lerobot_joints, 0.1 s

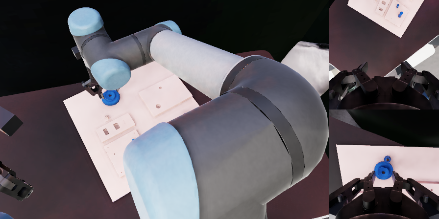R joints -164 -52 82 -120 -90 -4, 637 71 54, 0 0 -100, 34 -94 0, 44. L joints -204 -116 117 -89 -91 19, 328 248 289, -3 0 -100, -68 -74 2, 85. Camera 154 2 753, 47 -11 -88, -23 -97 0
{"right_j1.pos": -164.0, "right_j2.pos": -52.1, "right_j3.pos": 82.4, "right_j4.pos": -120.4, "right_j5.pos": -90.1, "right_j6.pos": -4.0, "right_grip.pos": 52, "left_j1.pos": -203.8, "left_j2.pos": -115.8, "left_j3.pos": 116.8, "left_j4.pos": -89.4, "left_j5.pos": -90.6, "left_j6.pos": 18.7, "left_grip.pos": 100}

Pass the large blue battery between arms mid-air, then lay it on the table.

{"right_j1.pos": -168.6, "right_j2.pos": -55.7, "right_j3.pos": 86.1, "right_j4.pos": -111.5, "right_j5.pos": -92.9, "right_j6.pos": -7.9, "right_grip.pos": 52, "left_j1.pos": -203.8, "left_j2.pos": -115.8, "left_j3.pos": 116.8, "left_j4.pos": -89.4, "left_j5.pos": -90.6, "left_j6.pos": 18.7, "left_grip.pos": 100}
